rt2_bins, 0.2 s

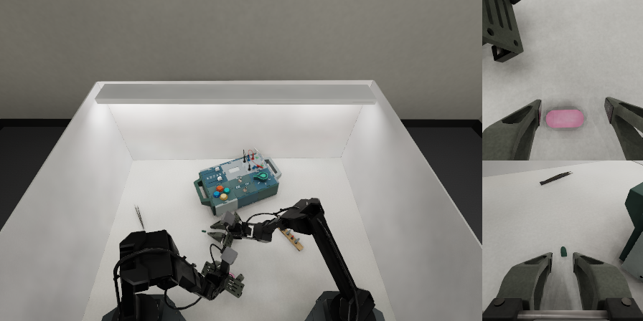R 331 124 32, 25 86 -44, 96 -29 -2, 23. L 166 42 47, 50 -33 -80, -52 -85 3, 60. Camera -127 18 975, 67 -1 -74, -1 -100 1

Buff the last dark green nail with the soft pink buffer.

0 128 128 128 128 128 128 168 128 128 129 128 128 128 30
